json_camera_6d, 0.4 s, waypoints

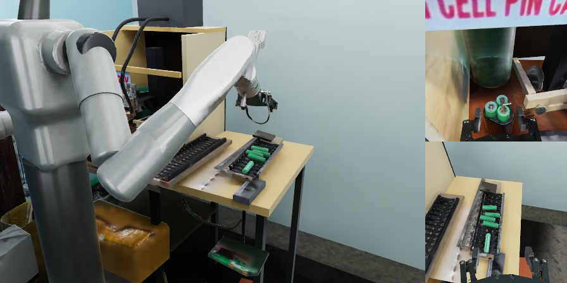R 121 -97 945, 26 24 93, 95 11 -30, 70. L -415 -101 1527, 56 4 83, 81 21 -55, 56. Camera 515, 0 -93 -36
{"right": {"position": [0.121, -0.097, 0.945], "rotation": [0.175, -0.964, 0.201, 0.949, 0.111, -0.296], "gripper": 0.070}, "left": {"position": [-0.415, -0.101, 1.527], "rotation": [0.198, -0.976, -0.087, 0.807, 0.213, -0.551], "gripper": 0.056}}

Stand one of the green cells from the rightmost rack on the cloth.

{"right": {"position": [0.121, -0.097, 0.945], "rotation": [0.175, -0.964, 0.201, 0.949, 0.111, -0.296], "gripper": 0.070}, "left": {"position": [-0.446, -0.127, 1.474], "rotation": [0.195, -0.977, -0.084, 0.808, 0.209, -0.550], "gripper": 0.056}}
